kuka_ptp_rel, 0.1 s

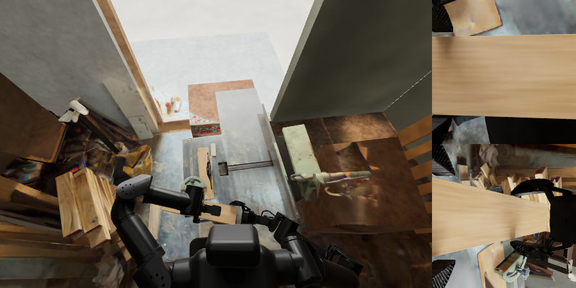R joints 24 -53 25 -138 -5 19 25, 239 -24 35, 29 80 -52, 96 -25 14, 105. L joints -101 37 -121 -138 67 68 3, 285 131 20, 13 -4 -99, -96 26 -13, 105. Camera 65 43 1181, 49 -3 -87, -8 -100 -1

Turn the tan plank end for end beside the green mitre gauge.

R: PTP_REL {A1 -1.00, A2 0.66, A3 -0.13, A4 0.90, A5 -1.85, A6 1.26, A7 1.47}
L: PTP_REL {A1 -0.56, A2 -1.32, A3 -0.81, A4 1.92, A5 -0.94, A6 -1.16, A7 -3.65}
